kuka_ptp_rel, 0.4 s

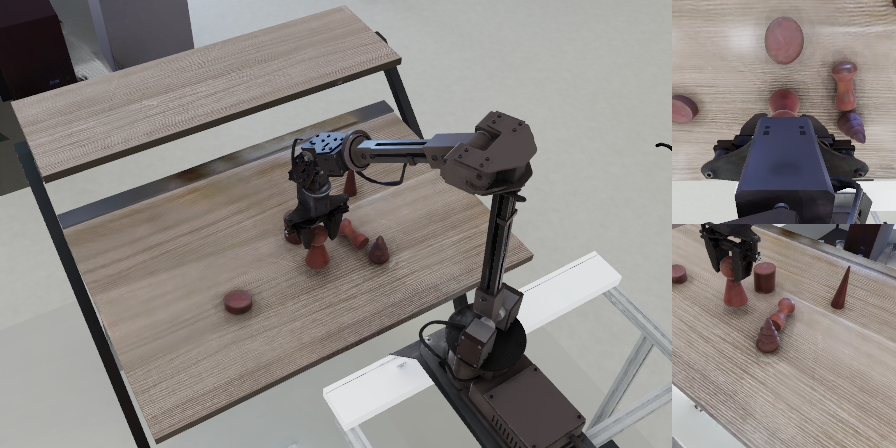R joints 20 3 26 2 60 21, 267 96 75, 0 0 -100, -4 -100 0, 31. Camera -343 456 865, 57 -37 -74, -53 -85 2

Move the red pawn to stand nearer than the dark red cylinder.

PTP_REL {A1 -0.09, A2 -0.29, A3 -0.02, A4 0.00, A5 0.36, A6 -0.07}
GRIP(23.8)
